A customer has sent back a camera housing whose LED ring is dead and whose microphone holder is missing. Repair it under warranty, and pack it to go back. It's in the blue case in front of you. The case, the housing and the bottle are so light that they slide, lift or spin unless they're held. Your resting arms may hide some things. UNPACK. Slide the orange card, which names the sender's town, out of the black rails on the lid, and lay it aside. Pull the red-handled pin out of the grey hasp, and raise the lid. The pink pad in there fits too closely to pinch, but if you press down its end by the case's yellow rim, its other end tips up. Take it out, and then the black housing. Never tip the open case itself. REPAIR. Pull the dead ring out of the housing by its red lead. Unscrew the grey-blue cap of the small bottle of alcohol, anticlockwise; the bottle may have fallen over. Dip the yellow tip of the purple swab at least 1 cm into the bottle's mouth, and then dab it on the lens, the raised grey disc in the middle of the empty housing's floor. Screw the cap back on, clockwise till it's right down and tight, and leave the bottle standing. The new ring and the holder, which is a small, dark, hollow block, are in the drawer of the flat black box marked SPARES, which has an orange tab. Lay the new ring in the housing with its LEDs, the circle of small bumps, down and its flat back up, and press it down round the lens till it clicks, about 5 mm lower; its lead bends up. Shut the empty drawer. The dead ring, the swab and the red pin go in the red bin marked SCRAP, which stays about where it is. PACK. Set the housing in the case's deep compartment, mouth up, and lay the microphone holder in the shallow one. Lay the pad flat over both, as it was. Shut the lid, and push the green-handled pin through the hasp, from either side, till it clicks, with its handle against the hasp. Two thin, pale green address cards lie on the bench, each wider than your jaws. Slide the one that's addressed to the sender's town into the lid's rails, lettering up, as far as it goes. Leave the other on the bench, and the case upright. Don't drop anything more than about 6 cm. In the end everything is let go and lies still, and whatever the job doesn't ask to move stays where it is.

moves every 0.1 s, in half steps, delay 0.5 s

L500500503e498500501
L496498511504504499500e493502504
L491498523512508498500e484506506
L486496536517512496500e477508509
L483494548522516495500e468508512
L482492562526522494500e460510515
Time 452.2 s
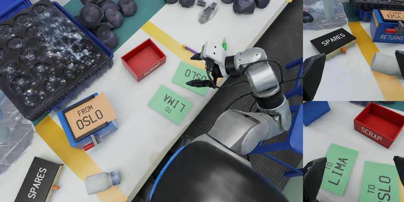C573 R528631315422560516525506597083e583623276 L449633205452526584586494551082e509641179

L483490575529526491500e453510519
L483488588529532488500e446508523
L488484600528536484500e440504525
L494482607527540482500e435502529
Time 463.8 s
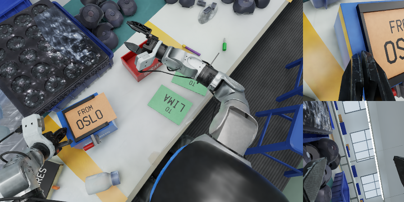C573 R475626338407484534520402507083e556628298 L434647272512579560591467525000e453603212

R511548404505444488500e473486515 L507524486492498496500
R518542422501452486500e476488512 L505524488492498496500
R520534441500460487500e479488510 L505522488492498496500
R519524455498470488500e484490509 L505524488492498496500
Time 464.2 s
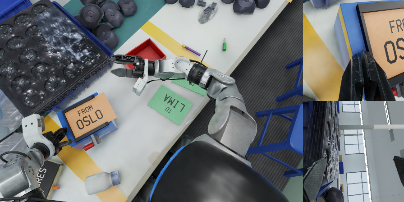C573 R467635314401487489514401498083e551627301 L434647272512579560591468524000e453603212

R514512470498478491500e488492508 L508524488493498495500
R507502481497486497500e491494505 L507522489493498495500
R499492493498492501500e493496504 L505524488492498496500
R495488497 L507524486492500496500
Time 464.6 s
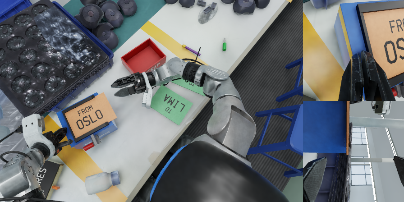C573 R470645299409496460505400499083e547625303 L434647272512579560591468524000e453603212

R492484499 L508522488492500496500
R490480501501500507500 L505524488492500496500
R490480501501500507500 L505524488492498496500
R490480501501500507500 L507522489492498496500
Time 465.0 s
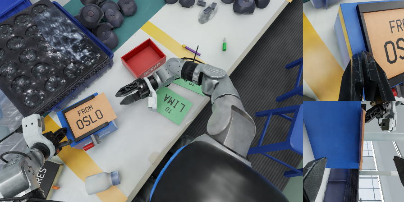C573 R473649295413501451499400501083e546624304 L434647272512579560591468524000e453603212

R493486501 L508522488492498496500
R494490502 L507522486492498496500
R496494501 L507522489492500496500
L505524488493500495500
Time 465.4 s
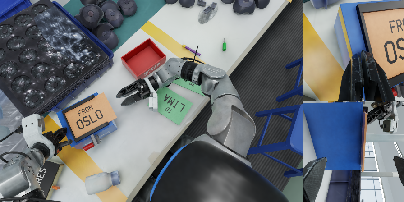C573 R473648295413501451499400500083e545624304 L434647272512579560591468524000e453603212

L505524488493498495500
L508522488492498496500
L507522486492498496500
L507524486492498496500
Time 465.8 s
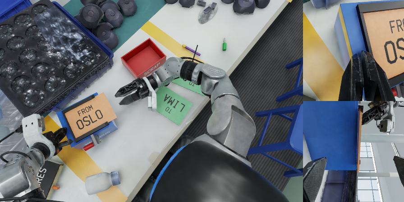C573 R472647295413499450501400500083e545624304 L434647272512579560591468525000e453603212

L505522488492500496500
L505522488492500496500
R491502492500500500460 L507524486492498496500
R483502486499500498460 L508524488492498496500
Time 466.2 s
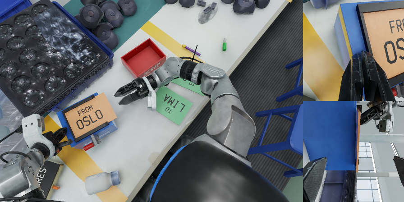C573 R472647295413499451501400500083e545624304 L434647272512579560591468524000e453603212

R484502487500500500467 L507522489493498495500
R482498489500500500486 L505522488493498495500
R480498488502498499495 L505524488493498495500
R477496485 L508524488493500495500
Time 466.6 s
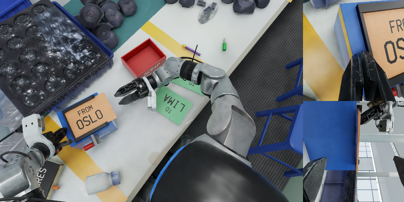C573 R472647295413499451501400500076e545624304 L434647272512579560592468524000e453603212

R478498487 L508524488493498495500
R481502487 L507524486490498495500
R482502489 L507524486490498495500
R488502492 L507524486492498496500
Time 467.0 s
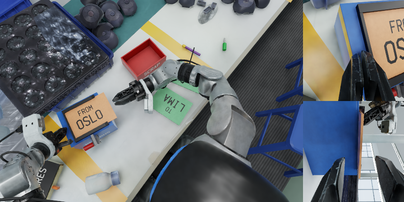C573 R468647292413499451500400501036e543625303 L434647272512579560592468524000e453603212

R492502494 L508522488492500496500
R496502495500500500464 L507522489492500496500
R497502497500500500464 L505524488492498496500
R500500497500500500480 L507524486493498495500
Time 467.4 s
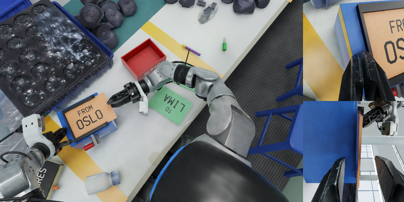C573 R465647291413499450500400501036e541626303 L434647272512579560591468524000e453603212

L508522488493498495500
L507522489492498496500
L505524488492498496500
R506500500 L505524488492498496500
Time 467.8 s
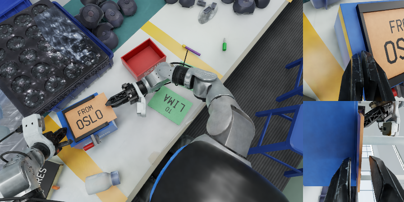C573 R464647290413500451500400501012e540626302 L434647272512579560592468524000e453603212

R508500504 L507522486492500496500
R512500505 L507522486492498496500
R514500507 L505524488492498496500
R514500507 L505522488492498496500
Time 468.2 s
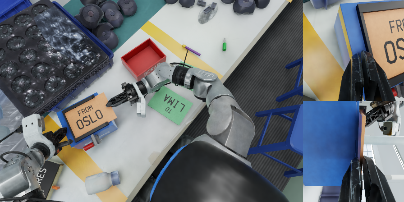C573 R464647290413500451500400500003e540627302 L434647272512579560591468524000e453603212

R512500505 L505522488492498496500
R512500505 L507522486492498496500
R511500504 L507522486492498496500
R511500504 L505522488492498496500
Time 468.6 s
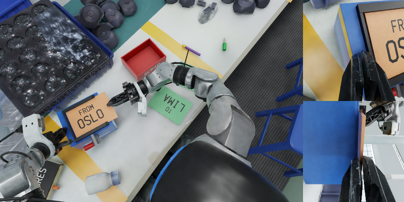C573 R465647291413500451500400500003e541626303 L434647272512579560591468524000e453603212

R512500505 L505524488493498495500
R512500505 L505524488493498495500
R512500505 L505522488493500495500
R512500505 L507524486490500495500
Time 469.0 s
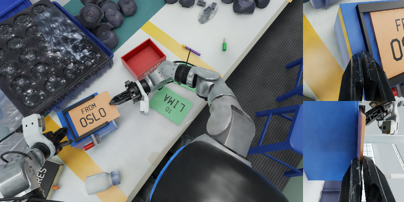C573 R466647292413500451500400500003e542626303 L434647272512579560591468524000e453603212

R512500505 L507524486490498495500
R508500504 L504524486492498496500
R504500502 L505522488492498496500
L507522486492498496500
